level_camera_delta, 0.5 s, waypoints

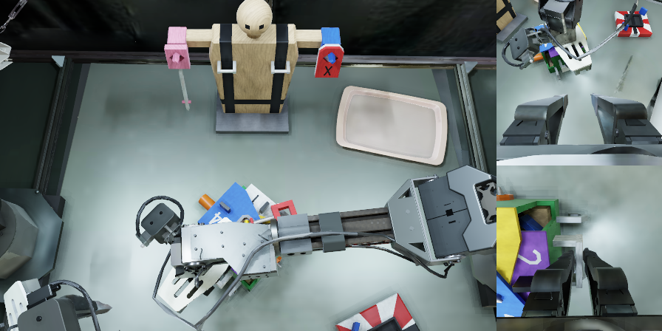R -58 753 120, 1 100 1, -66 2 -75, 8. L -181 606 38, 63 71 33, 45 2 -89, 29. Camera 808, 0 92 40, 100 0 0

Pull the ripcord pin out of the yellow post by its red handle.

R500498499500500500515 L500500500500500500471
